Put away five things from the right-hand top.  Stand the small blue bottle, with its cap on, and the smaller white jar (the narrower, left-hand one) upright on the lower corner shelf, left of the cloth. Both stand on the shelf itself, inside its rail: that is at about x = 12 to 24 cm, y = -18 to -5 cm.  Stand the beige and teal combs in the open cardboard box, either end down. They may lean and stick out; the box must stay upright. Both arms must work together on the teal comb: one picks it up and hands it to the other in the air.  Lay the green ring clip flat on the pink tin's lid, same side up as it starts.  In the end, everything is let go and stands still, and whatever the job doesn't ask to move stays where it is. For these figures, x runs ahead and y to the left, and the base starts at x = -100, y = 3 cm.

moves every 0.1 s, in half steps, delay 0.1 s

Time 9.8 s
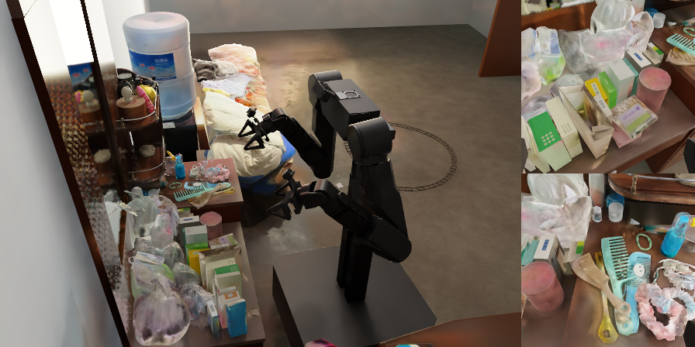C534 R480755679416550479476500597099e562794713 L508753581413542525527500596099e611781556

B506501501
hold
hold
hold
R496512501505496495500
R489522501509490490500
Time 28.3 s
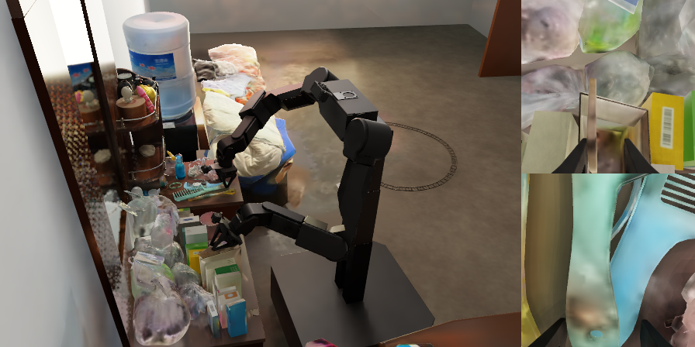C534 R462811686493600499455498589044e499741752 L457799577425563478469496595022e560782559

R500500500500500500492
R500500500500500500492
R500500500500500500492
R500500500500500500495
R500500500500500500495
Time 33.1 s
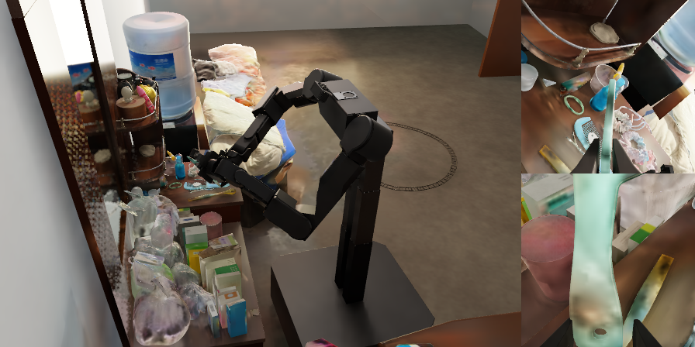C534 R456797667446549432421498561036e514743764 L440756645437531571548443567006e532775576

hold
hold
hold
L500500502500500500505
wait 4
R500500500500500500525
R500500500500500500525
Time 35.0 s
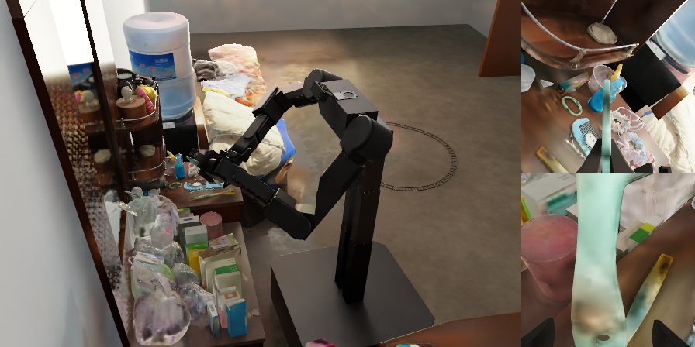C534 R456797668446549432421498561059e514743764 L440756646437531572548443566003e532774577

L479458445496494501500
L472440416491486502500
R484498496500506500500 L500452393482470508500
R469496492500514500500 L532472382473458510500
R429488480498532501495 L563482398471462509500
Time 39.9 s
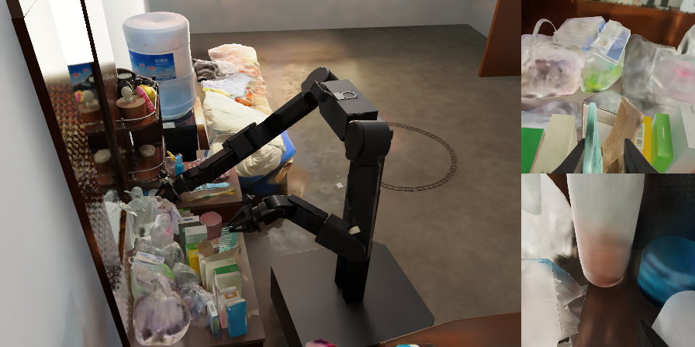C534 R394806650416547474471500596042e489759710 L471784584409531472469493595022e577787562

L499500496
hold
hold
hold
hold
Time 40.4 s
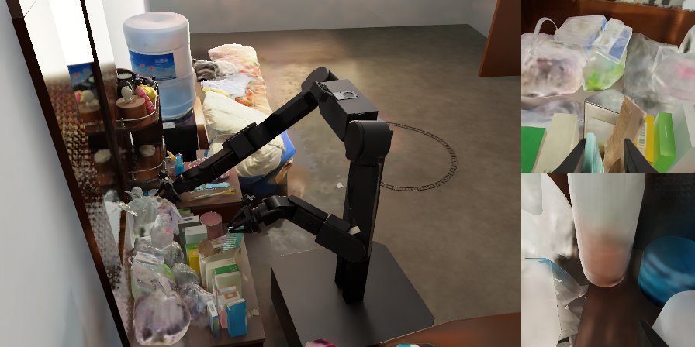C534 R394806650416547474471500596042e489759710 L471784583409532472468494595022e577787561

hold
R506482501 L515492506
R511464505 L531486510
R546448514 L550472521500506502500
R577448532 L568466532501512502500
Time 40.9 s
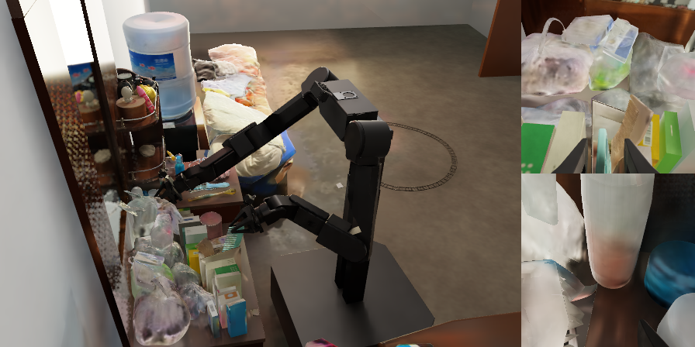C534 R396802649416548475472501596042e490759712 L474783583410532470467495594022e579786560

R601460540 L574454535501526502500
R610462530500494502500 L572446535501540502500
R599452517499492504500 L554452522501534502500
R587454514499494504500 L538460514501522504500
R563472512e533512539 L516480517505512503500
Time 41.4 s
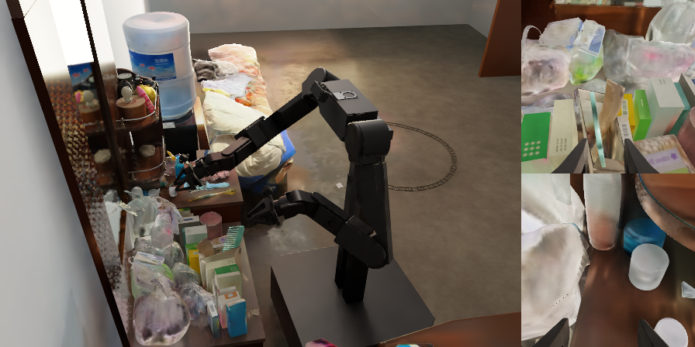C534 R416791657415547476473501596042e498762730 L489775587406532490488496599022e590780549

R548486508e528512528 L510488509
R524496510 L506498508
R508494508 L504496507
R500498515 L504496507
R500500515 L504496507
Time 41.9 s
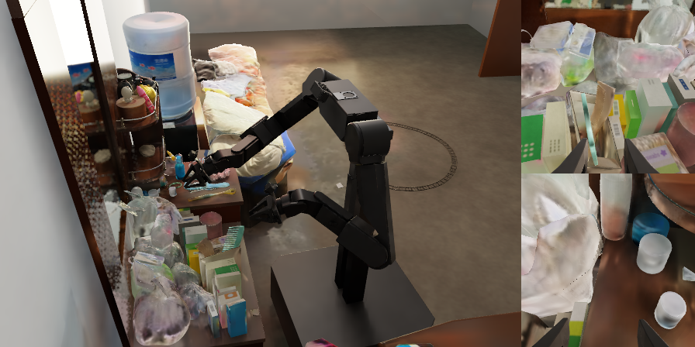C534 R424789656416547473470501595042e502763733 L490773589405531493491495599022e591779547

R500500515 L502498507
R500500515 L501500504
R501502511
R503502505
R504502501
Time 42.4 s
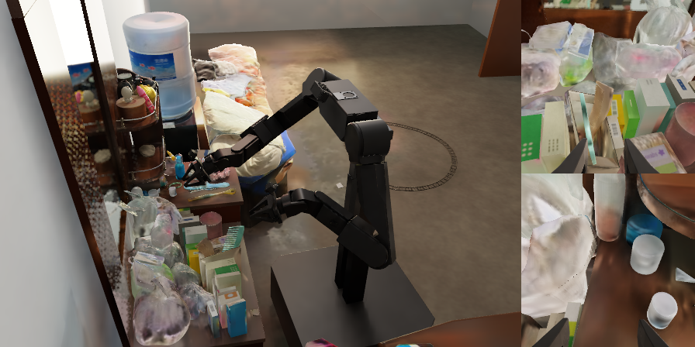C534 R424788658416547474471500596042e502763735 L490773589405531494491494599022e591779547

hold
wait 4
R507500512
R516502525
R532504553
R543504573
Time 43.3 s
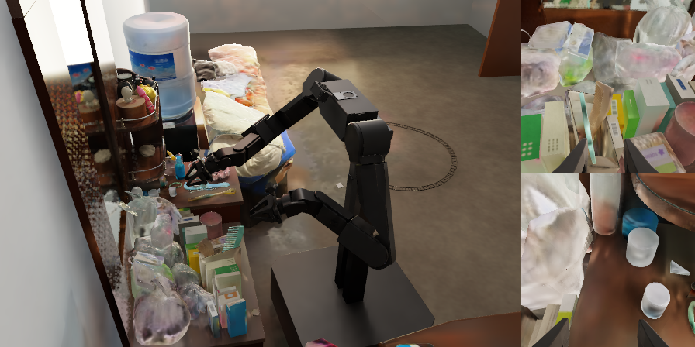C534 R426789662416547474470500596042e505762738 L490773589405531494492494599022e591779547

R549506583
R548506580
R507512537
R469522500
R442526477
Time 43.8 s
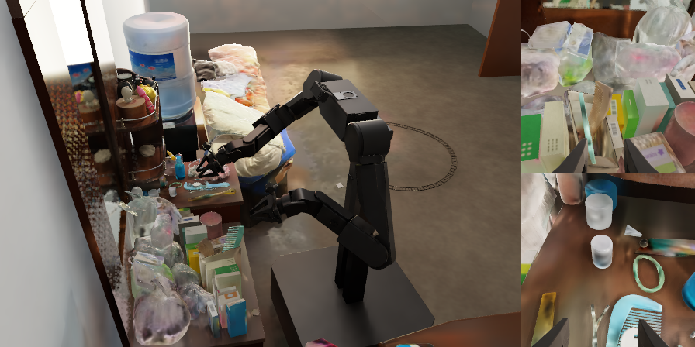C534 R434792679416548475470498595042e515759753 L490773589405531494492494600022e591779547

R436530474
R451526482
R466522489e488514472
R482512491e496512483
R490504489
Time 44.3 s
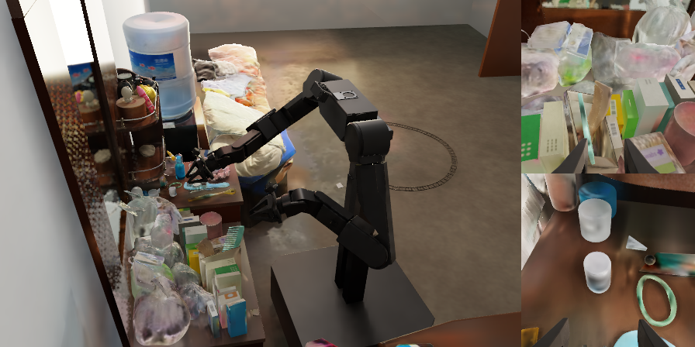C534 R424797676416547475471499596042e511761747 L490773589405531494492494600022e591779547

R496502491
R496500493
R496500493
R498500491
R498498493
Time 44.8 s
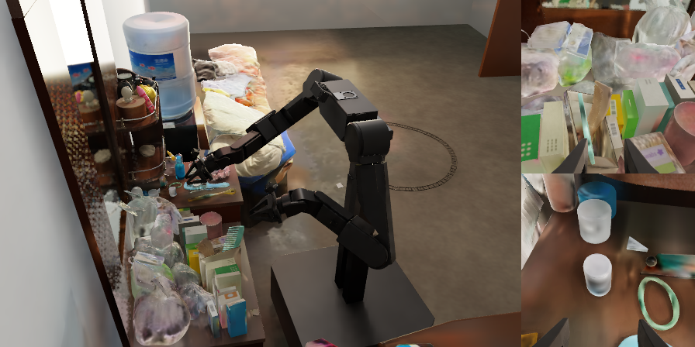C534 R423798676416547475471500596042e511762745 L490773589405531494492494600022e591779547

R497498497
R498496500
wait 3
R487504493
R475510485
R463518483
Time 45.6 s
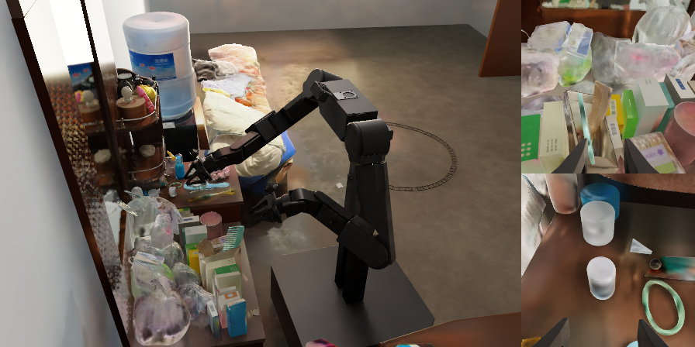C534 R422798674416547474471500596042e510763744 L490773589405531494492494600022e591779547

R461526484
R461532490
R465536493
R470532495
R474528496
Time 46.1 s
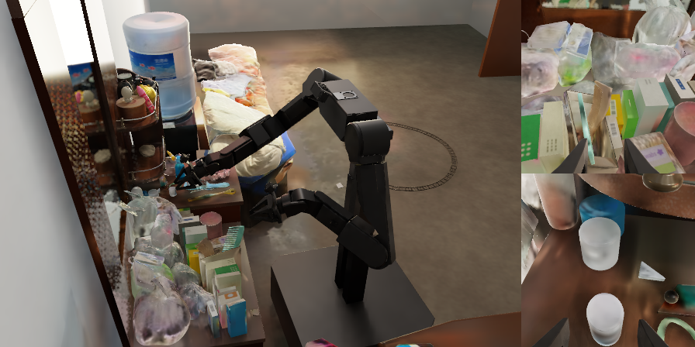C534 R412801670415546474471500596042e504763736 L490773589405531494492494600022e591779547

R478524497
R483524496
R492518498
R500512500
R504508501
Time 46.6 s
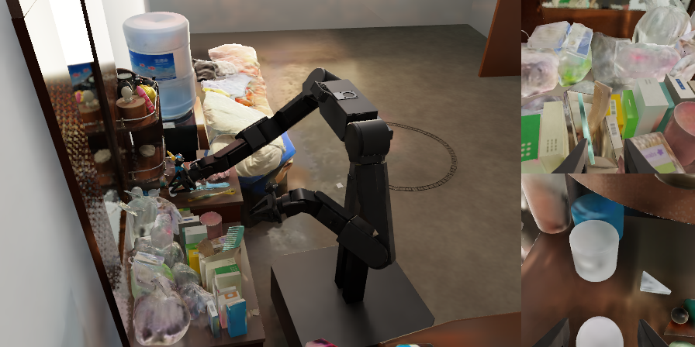C534 R407804669415546475472500596042e502763732 L490773589405531494492494600022e591779547

R504508501
R504508501
R504508501
R501506502
R502504500
hold
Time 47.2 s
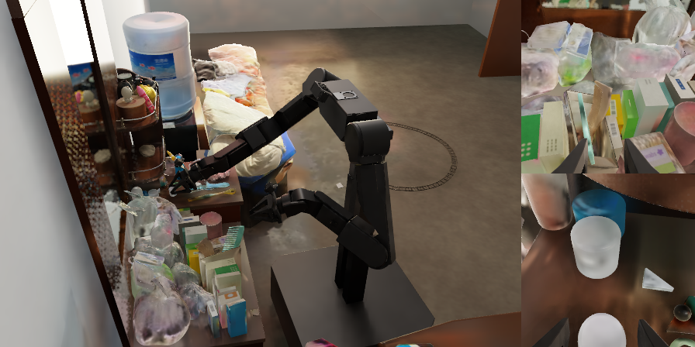C534 R407805669415547475471500596042e502763732 L490773589405531494492494600022e591779547

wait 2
R501502502500500500495
R501500502500500500495
R501502502500500500492
R500500500500498500492
R500500500500500500492
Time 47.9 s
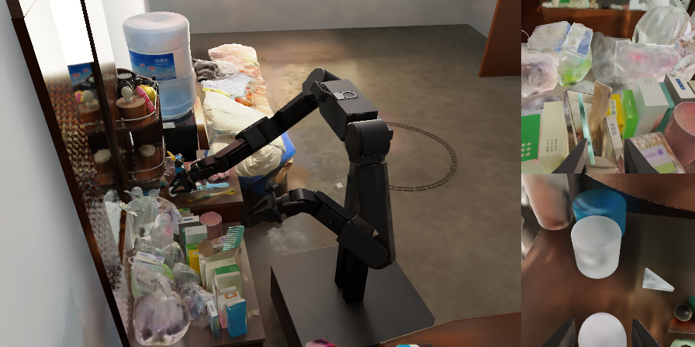C534 R407805669415547474471500596032e502763732 L490773589405531494492494600022e591779547

R500500502500500500492
R500500500500500500492
R500500502500500500492
R500500500500500500492
R500500502500500500495
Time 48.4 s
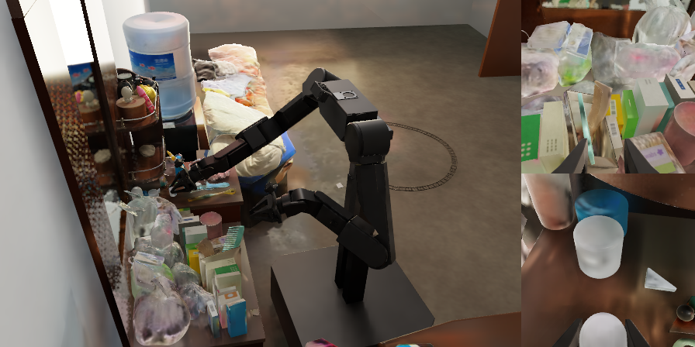C534 R407805669415547474471500596025e502763732 L490773589405531494492494600022e591779547

R500500500500500500506
R511488505
R522476510
R535440515
R544416523499502504500
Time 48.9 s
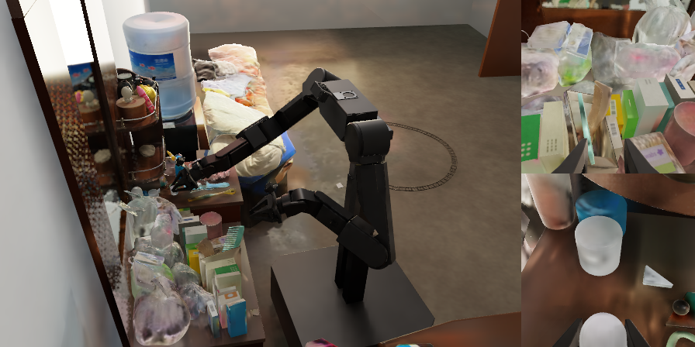C534 R410803670416548475472500596025e502763734 L490773589405531494492494600022e591779547

R525378517497504512500
R507360504494504515500
R490358506494502517500
R475354518494502517500e487470519
R455372538497504514500e485466519
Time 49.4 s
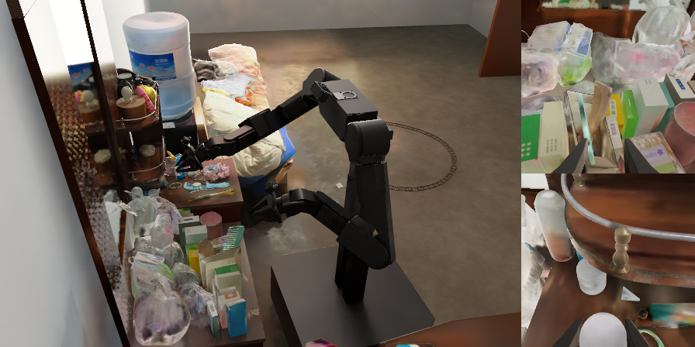C534 R414779674413544478476500597025e503757742 L490773589405531494492494600022e591779547

R446396542497502512500
R426442525499502506500
R407482516
R406516505502506490500
R417528485502504482500
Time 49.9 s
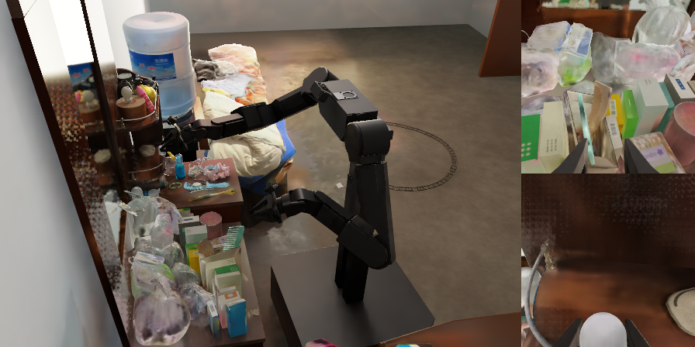C534 R398763680410539478476500597025e496749742 L490773589405531494492494600022e591779547

R425530485505502479500
R430530491506502477500
R435530498506504477500
R437528497506504475500
R456530495505504481500
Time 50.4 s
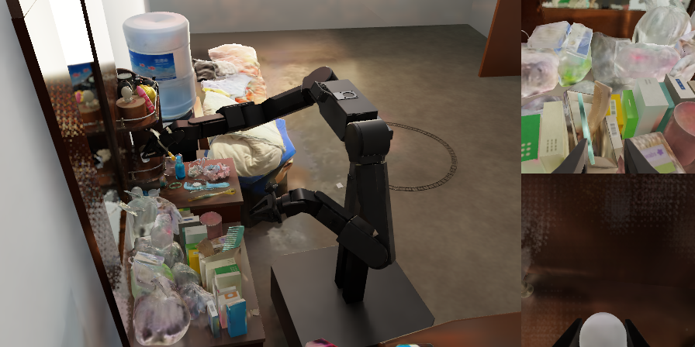C534 R381769677419556480476500597025e485742729 L490773589405531494492494600022e591779547

R469530500503504488500e480488456
R487536501502502492500
R493536502500504494500
R496518499
R499506498
